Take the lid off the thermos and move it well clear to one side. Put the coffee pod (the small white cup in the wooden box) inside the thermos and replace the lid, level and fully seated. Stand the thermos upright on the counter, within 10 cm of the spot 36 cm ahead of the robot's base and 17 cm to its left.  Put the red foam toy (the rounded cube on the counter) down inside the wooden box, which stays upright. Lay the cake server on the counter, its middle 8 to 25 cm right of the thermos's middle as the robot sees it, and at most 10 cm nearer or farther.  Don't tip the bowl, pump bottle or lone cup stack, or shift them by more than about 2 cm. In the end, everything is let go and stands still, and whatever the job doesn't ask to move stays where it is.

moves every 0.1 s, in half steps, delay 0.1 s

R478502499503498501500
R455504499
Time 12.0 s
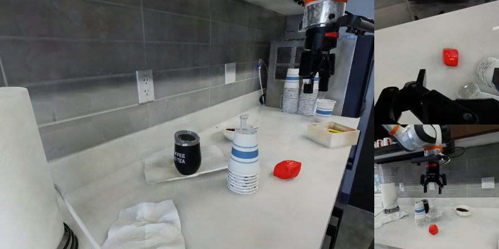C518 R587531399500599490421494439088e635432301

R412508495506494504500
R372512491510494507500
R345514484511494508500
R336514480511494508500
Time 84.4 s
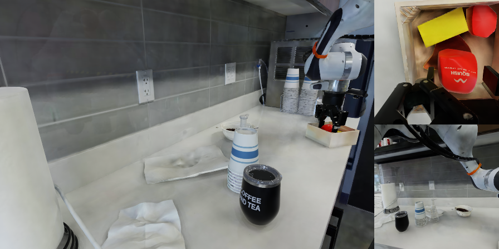C518 R647585471500600500519500402068e618454376

R498458496
R496430495
R492404493
R454412482494524496500
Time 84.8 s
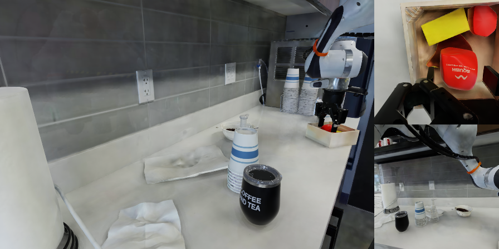C518 R646581472500600501519501402068e617453375

R420430471489548490500
R382450465486568484500
R358466461484578481500
R351470459484584479500
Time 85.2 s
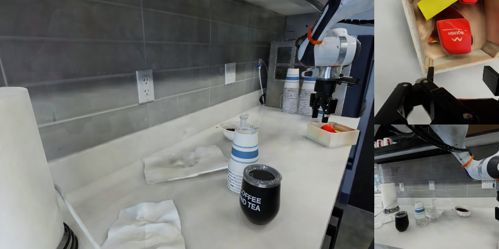C518 R634572471500600499497499400068e613449370

R358466461483586477500
R368458463483588477500
R376452470484590475500
R378448475485590474472
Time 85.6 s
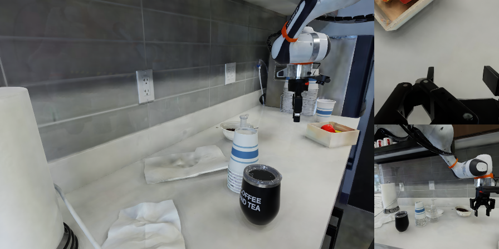C518 R607570466503599490457492410068e603448367

R378450480485590472472
R375454483485590472475
R372460487485590474486
R374464490485588474500
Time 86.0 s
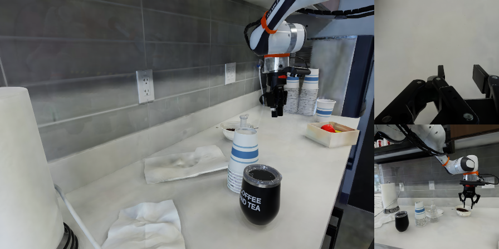C518 R586563461505598480423491437041e596449365

R377468491486584475500
R398478495487572477500
R417490497490562478500
R453504502492542482500
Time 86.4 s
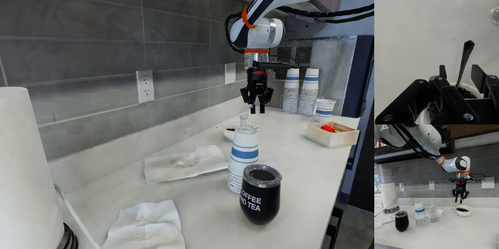C518 R566559459502596473405494470040e590453367

R479514503495526485500
R498510505496516486500
R505504502497512488500
R505496502498508490500
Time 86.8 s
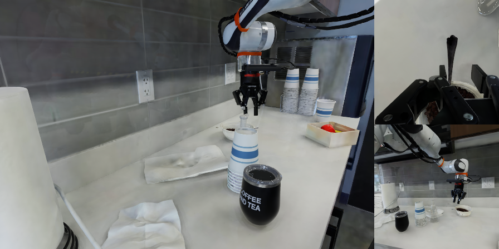C518 R561561459502596470402496482040e587456369

R505490502498508492500
R504490500498508492500
R504490500498508492500
R504490500498506492500
R504490500498506492500
R504490500498506492500
R504490498498506492500
R504492498497506493500
R504492498497506493500
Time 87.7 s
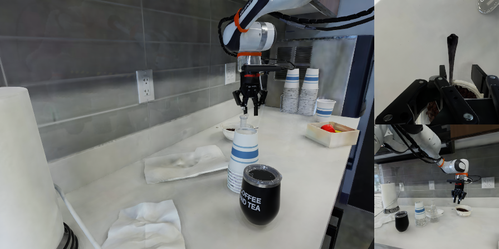C518 R562561459502596471402497483040e587457369

R504494498497506493500
R504496498498504492500
R504496498498504492500
R504496498498504492500
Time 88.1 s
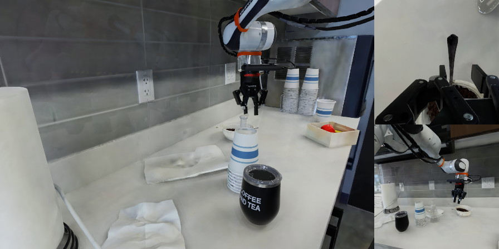C518 R562561459502595470401497483040e587457369

R504496498498504492500
R504496498498504492500
R504496498498504492500
R502496499497502495500
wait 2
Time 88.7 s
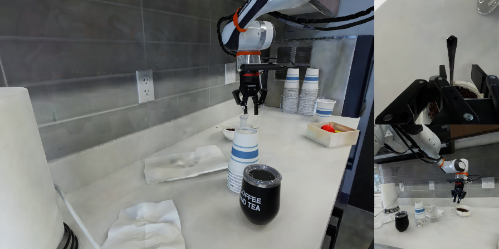C518 R561560459504595469401499485040e586457369

R505500502
R504500500
hold
hold
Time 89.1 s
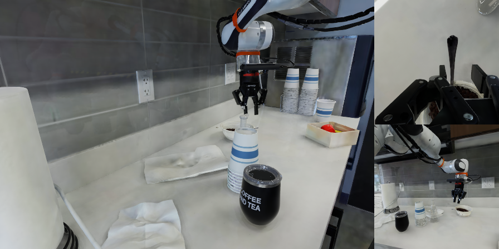C518 R562561459504595469401499485040e586458369

hold
R500518496501498497500
R500536491501496497500
R499554487502492499500
R499568487502492499500
R499570489503492501500
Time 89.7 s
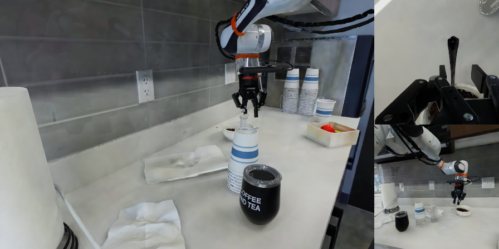C518 R562564458506595468401501484040e585459370

R500568491504492503500
R500556496503494505500
R498546496503494505500
R496530497503494505500
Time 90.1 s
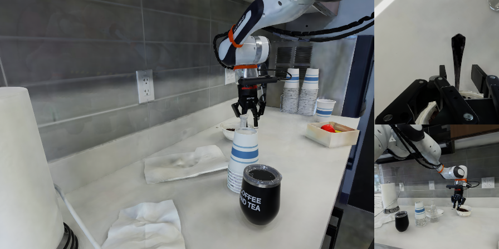C518 R562574457508594468401503483040e583462371

R494518496503494507500
R494510496502496508500
R494506496502496508500
R494504496502496508500
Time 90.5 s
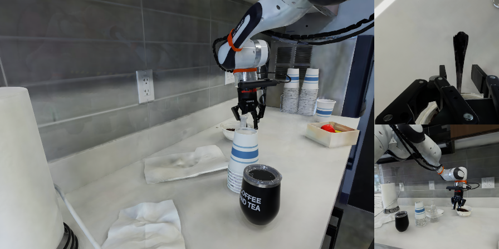C518 R562576457509594468402503483040e582463372

R494504496502496508500
R494504496502496508500
R496504495502496508500
R497502495501498506500
R499498494
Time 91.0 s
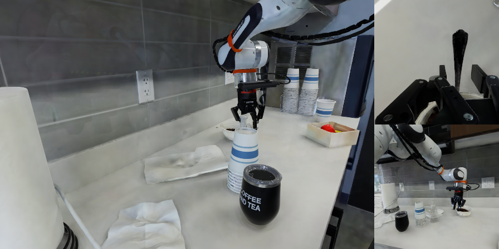C518 R562577458508595469402502481040e582463372

R499494494
R499494494
R499494494
R499492494502500504460
R499492494502500504460
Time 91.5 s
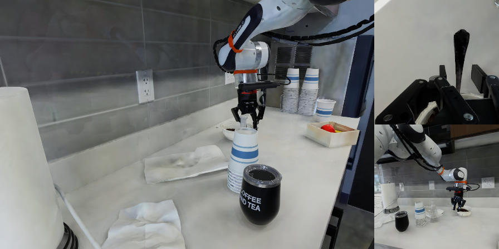C518 R562577458508595469402502481036e583463372

R499492494500500504464
R498492492499500503474
R499492494499502503484
R498492492499502503489
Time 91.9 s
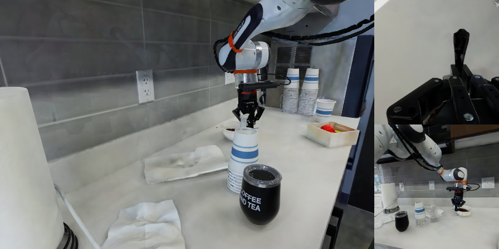C518 R562577458507595470402501480010e583463372

R500474485499502503489
R501454478499502503489
R503428468
R506406457
R518404439500500500490
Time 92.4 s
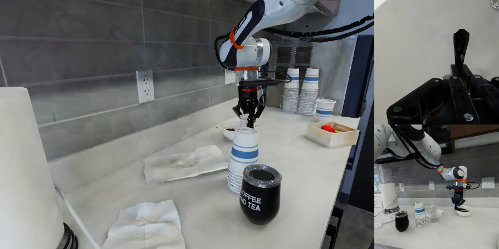C518 R561572457505595470402499481010e585459369

R530410422502498499490
R557442390505498497490
R577472362510496498490
R590494343514496498490
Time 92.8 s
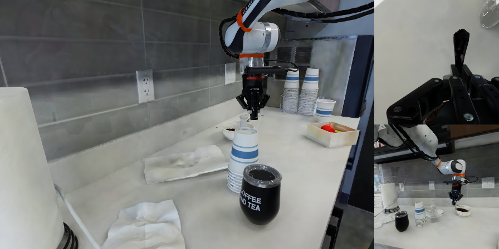C518 R564562450504596471402498480010e590450362

R596504327515496500490
R590526330516496501490
R584544335520496504490
R555554335520496504490
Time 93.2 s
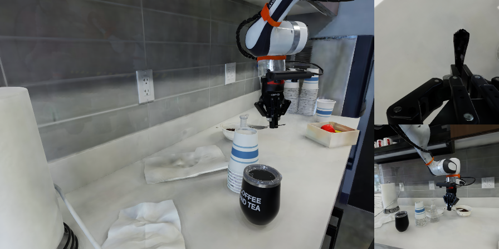C518 R577567427505598479403500476010e602437346

R528558333520496504490
R503554331518496505490
R487548336519496507490
R484540353519498507490
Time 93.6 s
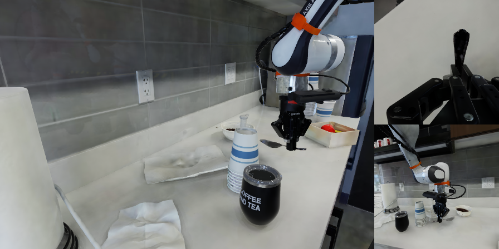C518 R581578404504599486404501473010e612432336

R486534372516498506490
R490530408513500505490
R493528437511500504490
R495528465508502503490
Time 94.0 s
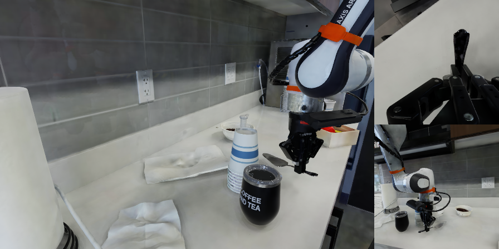C518 R579585387502600493404500471010e616430331

R496530482
R497530493
R496532500
R497524504
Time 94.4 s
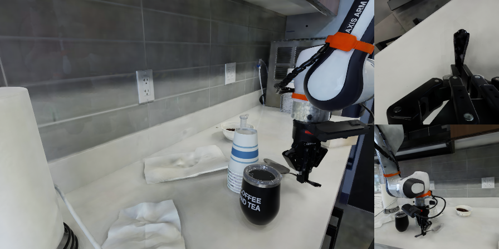C518 R579589384501600495404500471010e614430332

R498516505
R497508508
R495502509
R497502508
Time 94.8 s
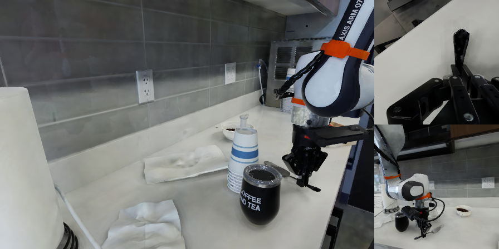C518 R579591384502600495404500472010e611431333

R497502508
R497502508
R497500508
R497500508
R497500508
R497500508
R497500508
R497500508
R497500508
R500500504
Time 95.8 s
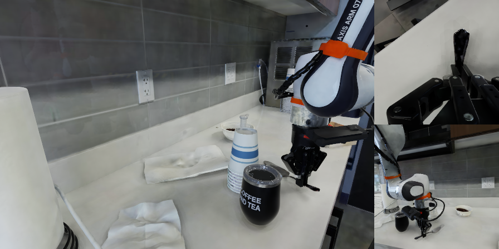C518 R578591385502600495404500472010e611431334

hold
hold
hold
hold
R503500501500500500529
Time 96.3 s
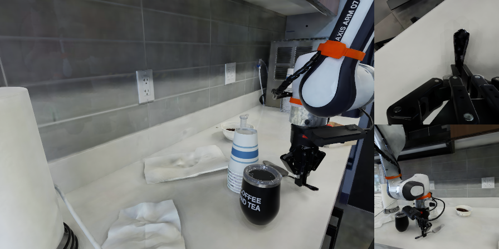C518 R578591385502600495404500472010e610431334

R502500499500500500529
R502500499500500500528
R500500500500500500518
R500472500500500500509
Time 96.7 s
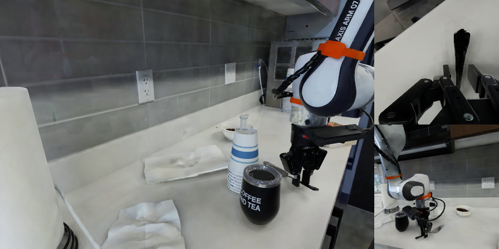C518 R578591385502600495404500472035e611431334

R499444498
R501408497
R501376497
R505350496
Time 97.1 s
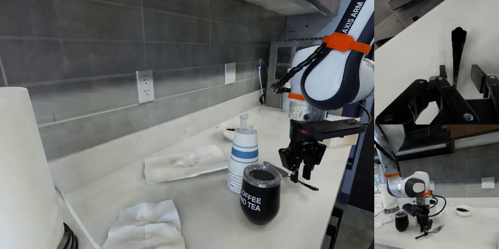C518 R578586386503600494405501470040e616430330

R506334495
R510372493
R514416493506504499500
R519460493505504496500
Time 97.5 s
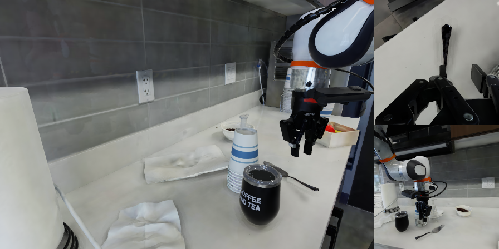C518 R576567386499600493405497470040e633430316

R521486492504504494500
R522498494503504492500
R522500494503504492500
R520498495505504491500
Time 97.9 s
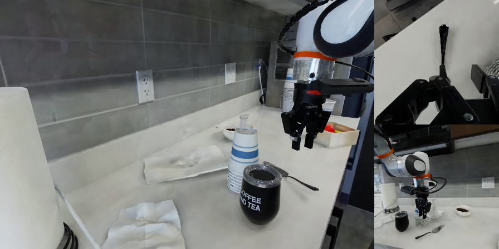C518 R576564386498600493405496470040e637431313

R520498495505504491500
R521498497505504491500
R521498497503504492500
R521498497503504492500
R521498497503504492500
R521498497503504492500
R521498497505504491500
R517496499504504494500
R510496498
R507496497
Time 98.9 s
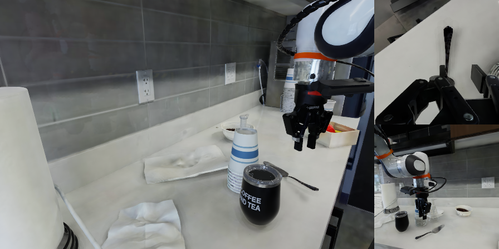C518 R578564386501600494404499471040e637431312

R505496497
R505496497
R505496497
R505496497
R505496497
R505496496
R503496496
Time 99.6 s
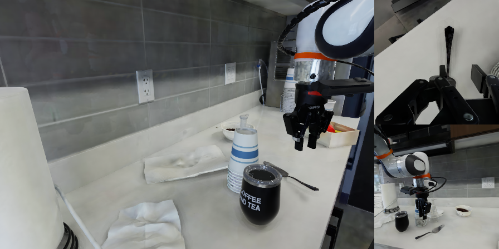C518 R578564386502600494404500472040e637431312

R503496496
hold
hold
hold
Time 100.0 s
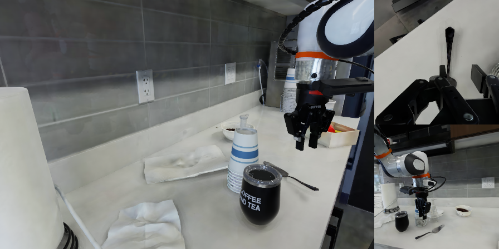C518 R578563385501600494404500472040e637431311

hold
hold
hold
hold
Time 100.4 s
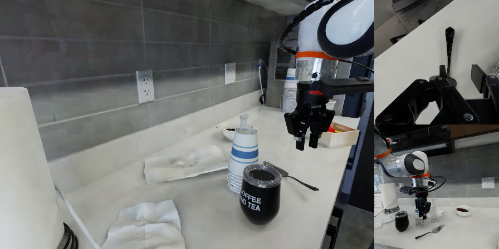C518 R579563385501600495404500472040e638431311

hold
hold
hold
hold
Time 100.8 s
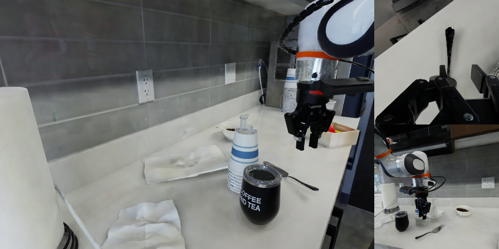C518 R579563385501600495404500472040e638431311

hold
hold
hold
hold
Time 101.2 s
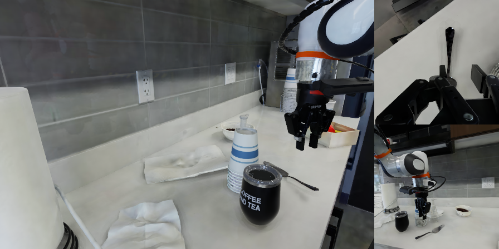C518 R579563385501600495404500472040e638431311

done
